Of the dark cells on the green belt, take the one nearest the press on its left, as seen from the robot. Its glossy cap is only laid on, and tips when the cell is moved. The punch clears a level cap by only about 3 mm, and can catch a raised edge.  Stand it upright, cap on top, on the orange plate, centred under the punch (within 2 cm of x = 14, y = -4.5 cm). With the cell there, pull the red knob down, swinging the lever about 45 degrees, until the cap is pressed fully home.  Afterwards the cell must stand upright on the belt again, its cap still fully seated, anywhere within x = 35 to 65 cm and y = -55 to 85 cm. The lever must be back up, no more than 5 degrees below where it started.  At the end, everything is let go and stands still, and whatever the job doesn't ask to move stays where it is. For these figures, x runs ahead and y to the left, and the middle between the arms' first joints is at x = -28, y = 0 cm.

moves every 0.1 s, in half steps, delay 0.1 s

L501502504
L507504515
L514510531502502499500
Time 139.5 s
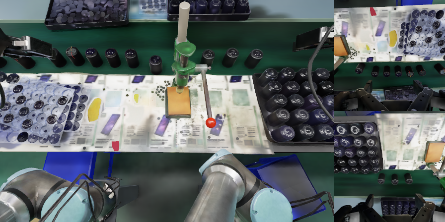C568 R588584327502586551400503500087 L419589325503589546400501503087

L525518551504504501500
L536526572506504500500
L547536592509506501500
L557546610511508501500
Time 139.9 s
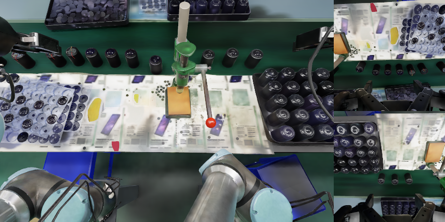C568 R588584327502586551400503500087 L421590329503588547400501504087

L568558623513508500500
L577568632515510499500
L586580640516510499500
L595592641516512499500
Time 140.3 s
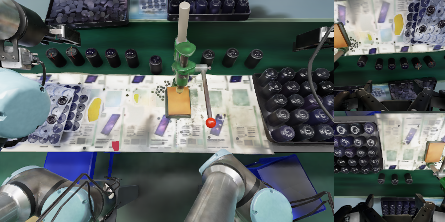C568 R588584327502586551400503500087 L430597345505585552400501508087

L601602641518512498500
L606614636518514498500
L610622628520514498500
L611630619520514498500
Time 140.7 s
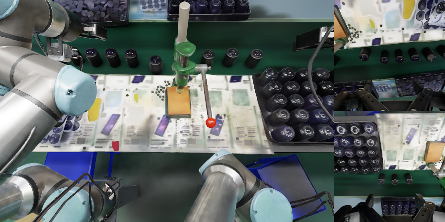C568 R588584327502586551400503500087 L440607360508582557401501512087

L611636607522514497500
L609642593522514497500
L605644577522514497500
L600646562522514497500
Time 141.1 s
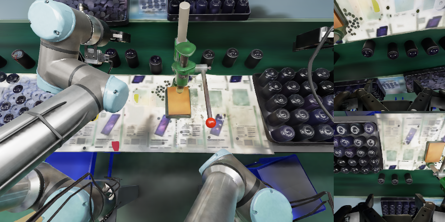C568 R588584327502586551400503500087 L455624376513576564402501519087

L595644545520512498500
L588640530520512498500
L581634515520512496500
L571626504520512496500
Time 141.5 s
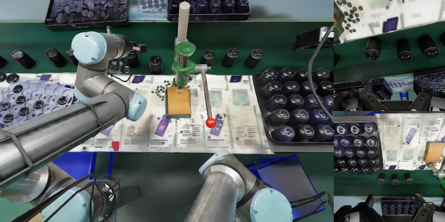C568 R588584327502586551400503500087 L465640382517570569403500523087

L563618494520512496500
L554610484518512496500
L545600477517510494500
L537590473515510495500
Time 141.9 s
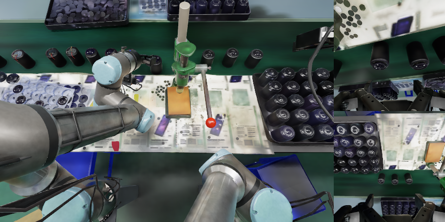C568 R588584327502586551400503500087 L475656382522563574404500529087

L530578471513508496500
L525566468513508496500
L520556470511506496500
L515546474509506497500
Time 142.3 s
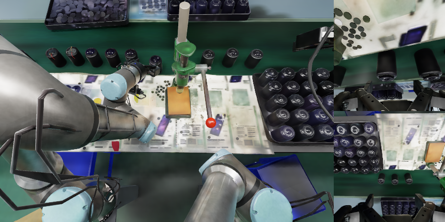C568 R588584327502586551400503500087 L479666379526558577405500532087

L510536478508504497500
L507524483
L504516488
L502510493
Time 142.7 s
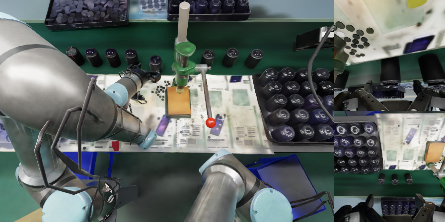C568 R588584327502586551400503500087 L480670376529555578406500534087

L501506497
hold
hold
hold
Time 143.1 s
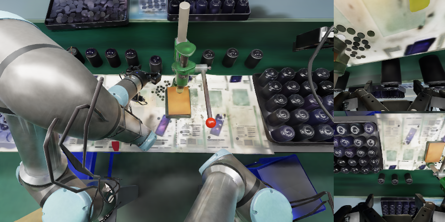C568 R588584327502586551400503500087 L480671376529555579406500534087

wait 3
L503502508500500500492
L505508515500500500492
L506512523500500500492
L508518529
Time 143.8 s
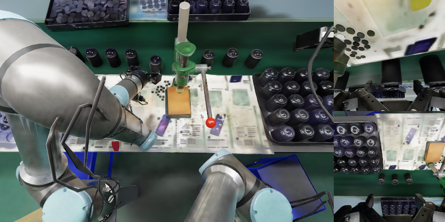C568 R588584327502586551400503500087 L481672377529555579406500534084

L509520533
L509520535
L509522535
L509522535
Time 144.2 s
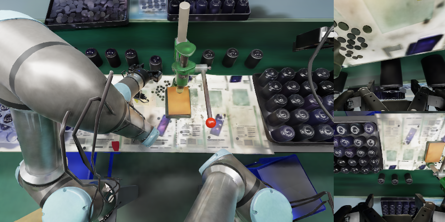C568 R588584327502586551400503500087 L482674380529554579406500534079

L509524535
L510524537
L512524536
L512524536
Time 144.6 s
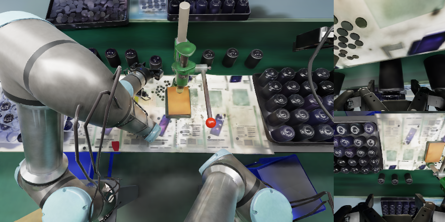C568 R588584327502586551400503500087 L483677384529554579406500534079

L511524534
L511524534
L509518527
L508518525
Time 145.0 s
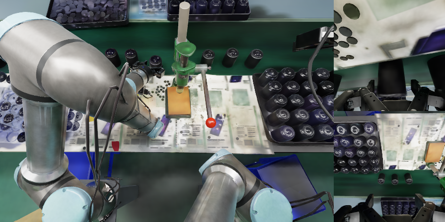C568 R588584327502586551400503500087 L485679389529554579406500534079

L508516523
L506514517
L503512516
L502510514
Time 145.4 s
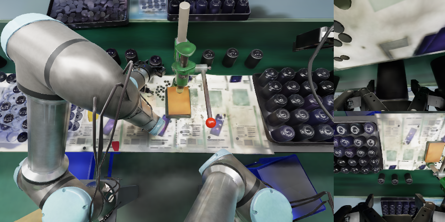C568 R588584327502586551400503500087 L486681391529554579406500534079

L502508512
L501506508
L502504506500500500460
L501504504500500500460
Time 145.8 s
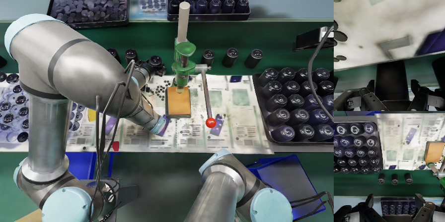C568 R588584327502586551400503500087 L486682393529554579406500534079

L501502502500500500460
hold
L499500503500500500460
L498502501500500500460
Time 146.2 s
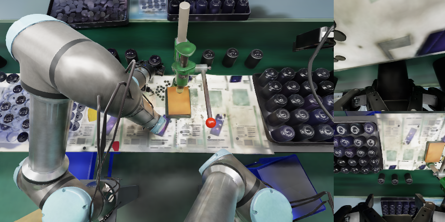C568 R588584327502586551400503500087 L486682393529554579406500534064

L500496500500500500460
L500492500498500501460
L500484500
L500476500
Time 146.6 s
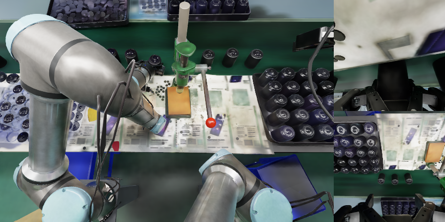C568 R588584327502586551400503500087 L486682393529555579406500534064

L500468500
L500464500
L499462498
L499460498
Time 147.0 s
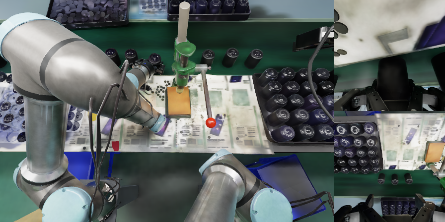C568 R588584327502586551400503500087 L486680393529555578406500534064

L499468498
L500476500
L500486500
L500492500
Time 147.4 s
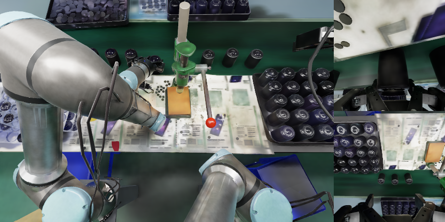C568 R588584327502586551400503500087 L486676393529555578406500534064

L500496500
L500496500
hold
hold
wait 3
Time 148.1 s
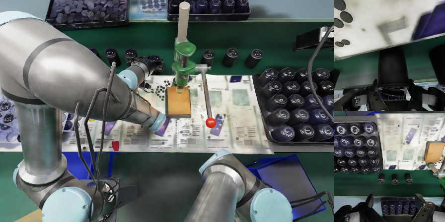C568 R588584327502586551400503500087 L486675393529555578406500534063

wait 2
L502504499
L502508499
L502508499502500499514
L502508499500500500514
L500506500500500500514
L500504500500500500514
